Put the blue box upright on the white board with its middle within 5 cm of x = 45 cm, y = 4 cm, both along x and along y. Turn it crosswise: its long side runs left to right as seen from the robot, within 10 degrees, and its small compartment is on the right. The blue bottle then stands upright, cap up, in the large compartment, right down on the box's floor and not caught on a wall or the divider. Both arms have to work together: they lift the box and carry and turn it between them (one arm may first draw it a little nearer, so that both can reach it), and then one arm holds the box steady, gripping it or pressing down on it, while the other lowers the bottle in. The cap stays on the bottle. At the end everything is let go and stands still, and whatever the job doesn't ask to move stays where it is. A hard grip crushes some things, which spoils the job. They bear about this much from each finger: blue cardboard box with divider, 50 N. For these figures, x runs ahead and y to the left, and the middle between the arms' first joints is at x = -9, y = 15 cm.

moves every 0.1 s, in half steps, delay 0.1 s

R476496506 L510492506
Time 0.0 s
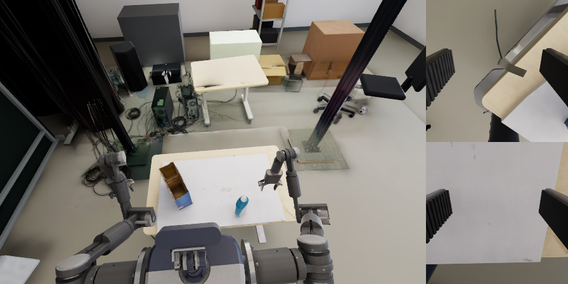C551 R577792392499600496600501505074e604758341 L366776376497600496570505571074e393752336

R454494504500498500500 L518482513504500501500
R421486510504492501500 L536474518506502502500
R400480515505492504500 L548470520506502502500
R381472519509490505500 L560468521508504501500
R376468521509486504500e432478532 L566472519508506501500
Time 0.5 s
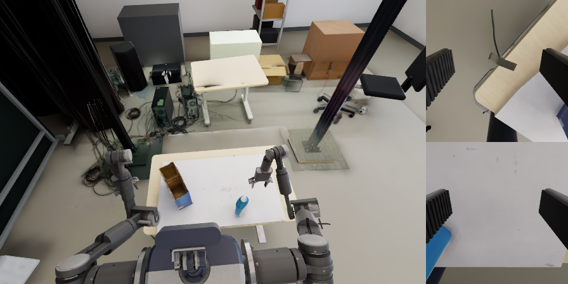C551 R553786397498600503599502510074e590755347 L378771380495600498573505568074e400750337

R372466522511484504500e431472534 L569474516507506503500
R376464521511486504500 L568474513507506503500e530494499
R377466519511486504500 L570476512510508502500e511500498
R373464520514484503500 L567480509509508504500
R375464519514482503500 L566482506509508504500
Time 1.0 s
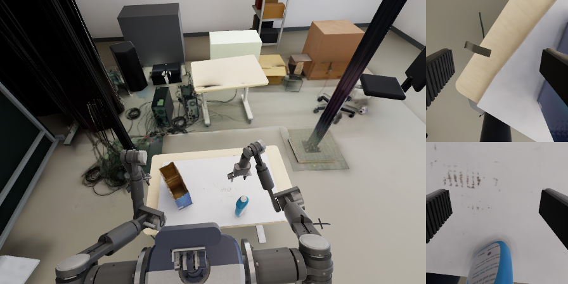C551 R521776404494598516597502524074e571748353 L396765382493600505577502564074e406749337

R375466519513482505500 L568482507510510502500
R375468519513484505500 L569484505511510504500
R373468518514484503500 L570486503511508504500
R374472516512484502500 L568490500509508504500
R371474517512484502500e437452508 L569490499509508504500
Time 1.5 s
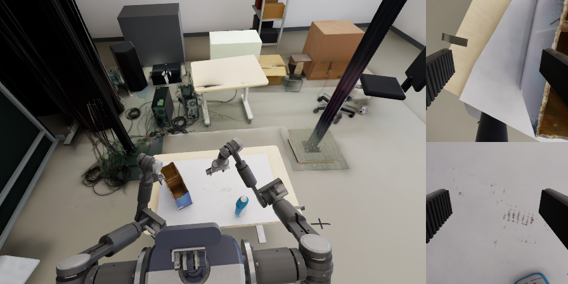C551 R491768411487595528593502536074e554739355 L413763382490599512581501558074e408750336

R371478517512484502500e441448508 L568492496509508504500
R377480519510486502500 L566494495508508501500
R375488519510486502500 L567498492508506501500
R374494516508488501500 L567502487507506503500
R388504513506490502500e441442492 L559506486506506502500
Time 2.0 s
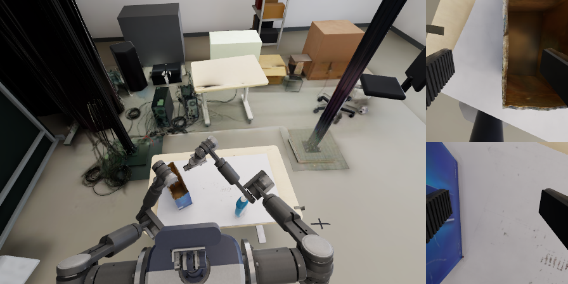C551 R457762418481591538588499547074e538726355 L431764378489598518585500552074e409749337

R403512508504492501500e455444495 L547506488506504500500
R440514507 L531504491
R459512501499498497500 L522502493e488494510
R478510496 L511498500e487492512
R503504503 L498494506
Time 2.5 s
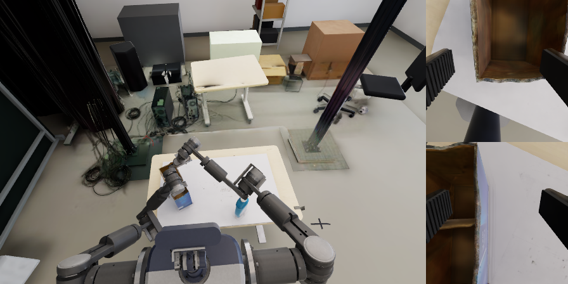C551 R441763421479589540586498551074e529715354 L440766375489597520586500550074e409749337

R505508498 L500494504
R504510495 L502494505
R503510497 L500494504
R503506499 L500494504
R503502499 L501496503
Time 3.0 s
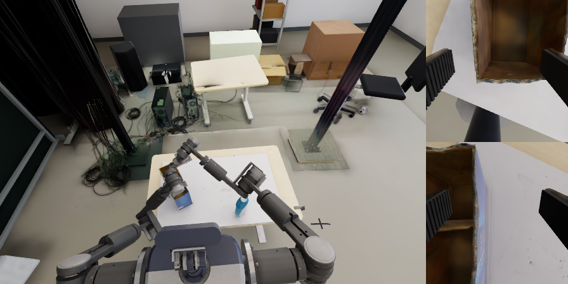C551 R441764421479589540586498550074e529713355 L440766375489597520586499551074e409749337

L501496503
hold
hold
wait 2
R480512501500498504485 L484514492500500500484
R461524502500498506485 L470526484498500499484
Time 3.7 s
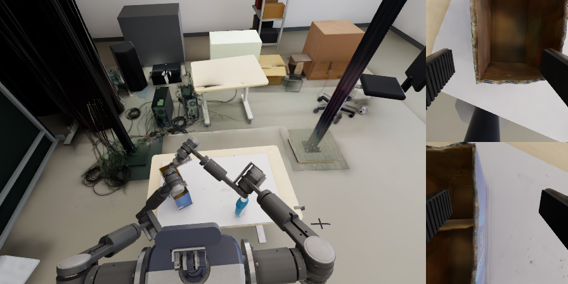C551 R439765421477589539586499551069e529712355 L438766376488597522586499551070e409751336

R471536504499500504474e509448516 L481542482495498496473
R494532521503500499486 L488544493499500497486
R497526514503500499474 L493534495501500498474
R500522506501500498484 L498524495501500498484
R500510504499500497472 L499512497501500498472
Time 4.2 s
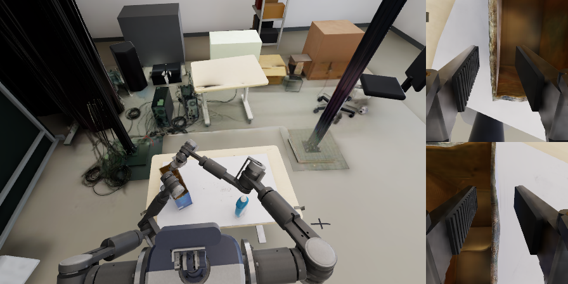C551 R434773422474589538585502552022e531706357 L435774374488598519586500551022e411757329

R501504503499500497483 L499506497501500498484
R499500502501500498492 L501502498503502499491
hold
hold
hold
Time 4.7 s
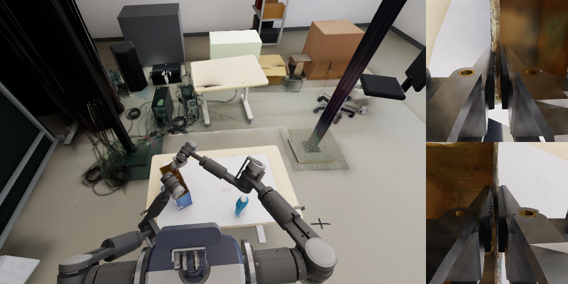C551 R434774422474589538586503551004e531705357 L435775374489597520586499551004e411757329

hold
R500488500 L500488500500500500500
R500476500 L500476500
R510466506500506500500 L502468507502506501500
R520460510500512500500 L502462511502512501500
R537466516502520501500 L504466519500522500500
R550472519502528501500 L505472526501530498500
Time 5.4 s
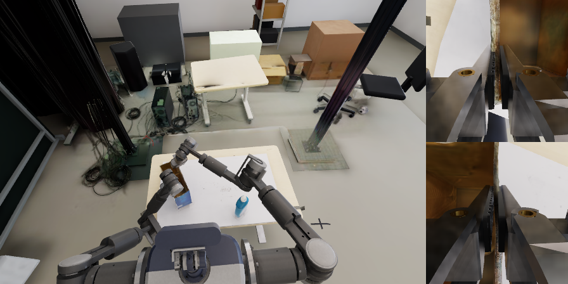C551 R438766423478589540590502544003e532702359 L436768375490598519590501543004e409753334

R569484522500538500500 L505482532501536498500
R578490521500542500500 L507490537502542501500
R578496515500542500500 L507496539502544501500e432470538
R579498513500544500500 L507498539500544500500e422466541
R576498508502544501500 L499496542501542503500
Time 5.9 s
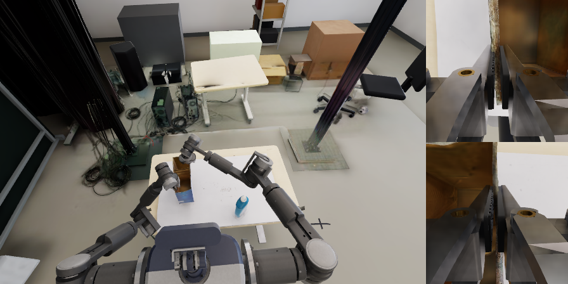C551 R461764427497589545600502502003e539702362 L439766385501598520600499501004e398746342

R575500501502544501500 L503498542501540503500
R573500494500544500500 L510498540502542501500
R573500489499544502500 L514498542500544500500e446458529
R568500485499542502500e514516503 L515500540499542502500e450452530
R567502483500544500500e510516502 L510498542501542503500
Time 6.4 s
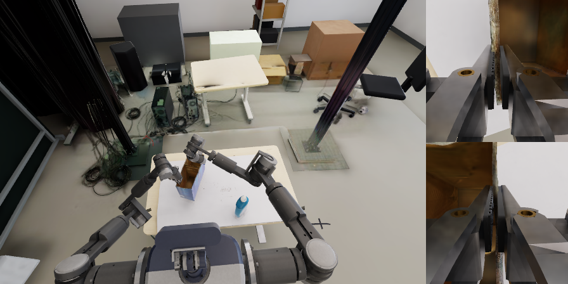C551 R479764425513589544594503465003e543703364 L443766395509598518593498464004e387738348

R563502475500544500500 L519498539502542501500
R562500472500544500500 L524498539500542500500
R559500469499542502500 L527500536499542502500
R554500465499542502500 L531498536499542502500e496448522
R553502462500542500500 L537498533500542500500e503446520
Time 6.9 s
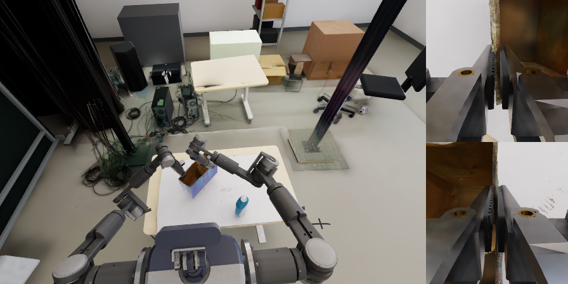C551 R497764416531589533568504427004e546706364 L452766405517598511567497426004e385726353

R552502460500544500500 L536496535502544501500
R549502457497544501500 L542498531500542500500
R545502455499544502500 L548498527500542500500
R542504452500542500500 L552500522500542500500
R541508449500542500500 L556502521499542502500
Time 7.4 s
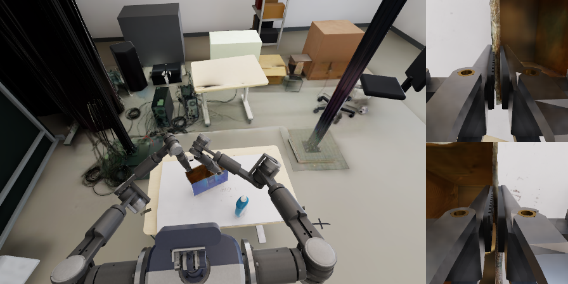C551 R509764405540589520536504407004e548710364 L462767412521598504535497406004e391716356

R532516455499538502500 L554510516499538502500
R525524462497532501500 L548516510500532500500
R520530471498522499500 L536524505500522500500
R512532479500514500500 L525530503500514500500
R506530490500508500500 L513528501500508500500
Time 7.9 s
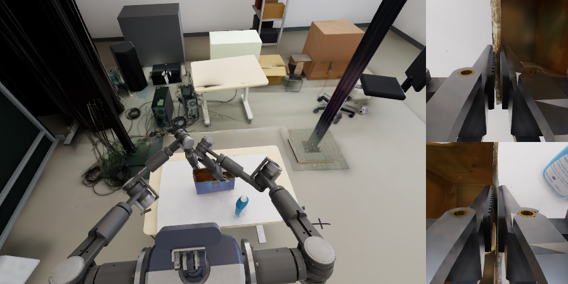C551 R515770396544590508510504401004e550717364 L472772415521598499509497401004e402708357

R501526496 L503524497
R499518497 L501518498
R498514499 L501514498
R500508500 L499510497
L498506499
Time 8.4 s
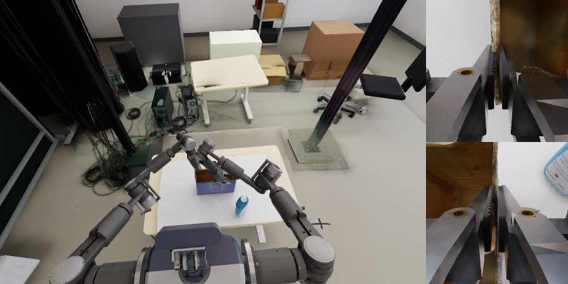C551 R516774396544589507508504400004e551720363 L474775416522598500509498400004e404709356

L499504497
L499504497
L499504497
L501504498
L501504498
L499504497
L499504497
L499504497
L499504497
L499504497
hold
R498500499500500500540
R498498499500500500540
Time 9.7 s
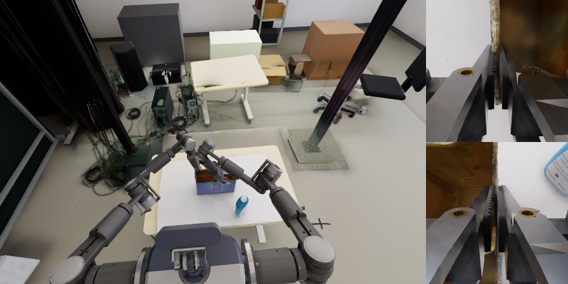C551 R516774396544590507509504400014e551719363 L474775415522598499509497400004e403709356

R501480498499502502540
R503462497499504502540
R509438486501508503530
R514422475500512504517
R528428455500514506505
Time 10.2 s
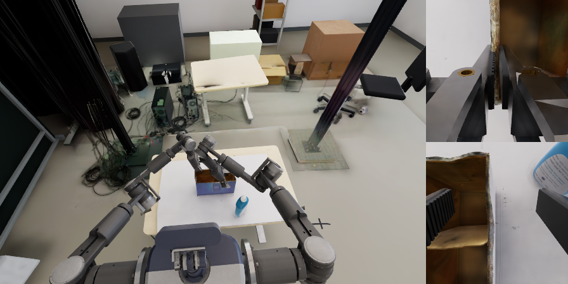C551 R517763392542590504505503400074e552718364 L474775415522598499509497400004e403709356

R538442433500514506500
R545472423500514506500
R547494415500514504500
R543508422500512504500
R536512434498510506500
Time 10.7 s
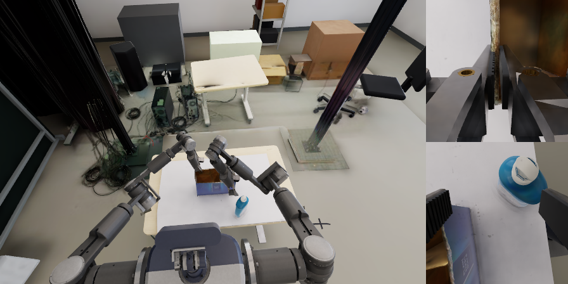C551 R529755371538592499491503400074e558724364 L474775415522598499509497400004e403709356

R525512452499506504500
R520508469499504502500
R510504485
R503500497
hold
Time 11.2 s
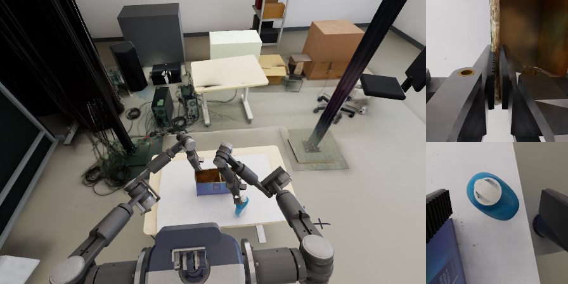C551 R533757363536593496488501401074e563729362 L474775415522598499509497400004e403709356

hold
hold
R507514509500502500493
R514528518500500500493
R517534513501500498482
R514536503501502498488e510534485
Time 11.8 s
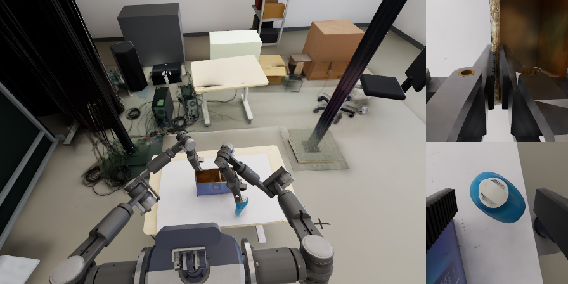C551 R535762366536593497488501401057e565732362 L474775415522598499509497400004e403709356

R509528499500500500460e502532484
R501522496499500502460
R501510498500500500460
R501502498498502499471
R500500500498502499471
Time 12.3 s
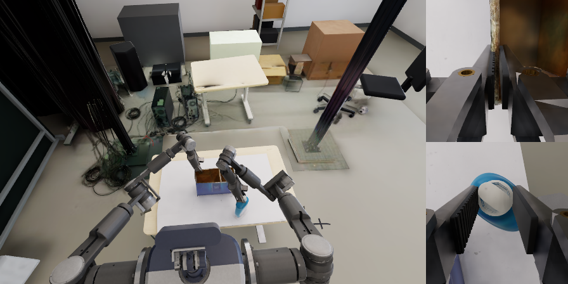C551 R535765366536593497488501401031e567735360 L474775415522598499509497400004e403709356

R500502500500500500471
hold
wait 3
R499486502
R500472504500496500490
R499452508500474500490
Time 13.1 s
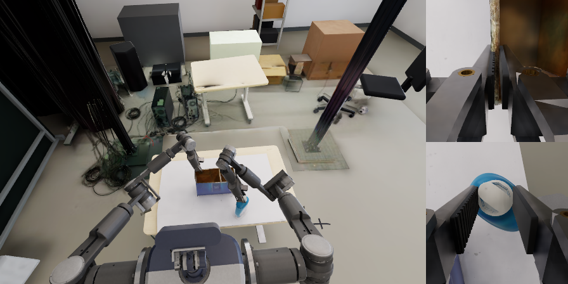C551 R536761366537593498492501400031e566731362 L474775415522598499509497400004e403709356

R498436510502456501490
R497424514504448501490
R495416518503442499490
R492416521504440500490
R490416520504440501490e519398529
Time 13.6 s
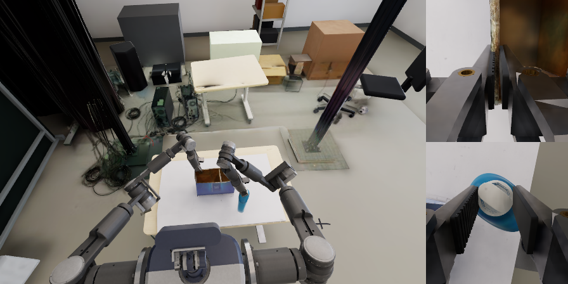C551 R534742369532593516544501410031e567714368 L474775415522598499509497400004e403709356

R485416522504440501490e527390525
R486416527504442500490
R477420532504442500490
R470428533503442499490e536398505
R462436539502444501490e542402501
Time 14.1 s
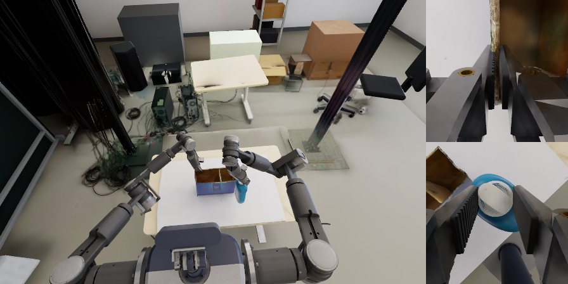C551 R528724375519593531584501446031e571693371 L474775415522598499509497400004e403709356

R459438544504444500490
R449454545504442501490
R442466546502442501490
R440482545502444501490
R438492545502444501490
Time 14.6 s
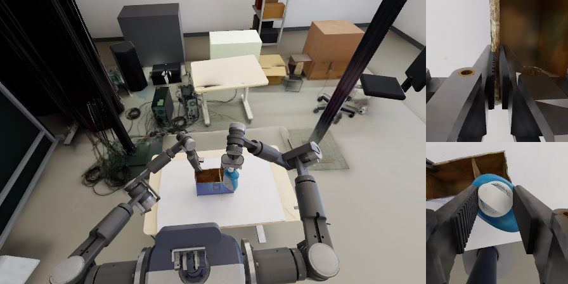C551 R512714387499592539600501501031e578680371 L474775415522598499509497400004e403709356

R438498545500442500490
R436500544500442500490
R433502545500444500490
R436504544498444499490
R439508541497462501490
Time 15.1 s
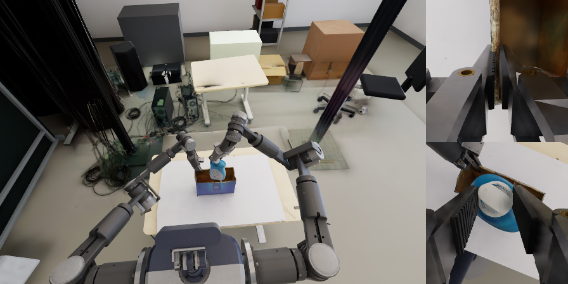C551 R494714401478592532582499558031e578681371 L474775415522598499509497400004e403709356

R445512537499482502490
R464520521500490500490
R482524508
R492516503
R498504499
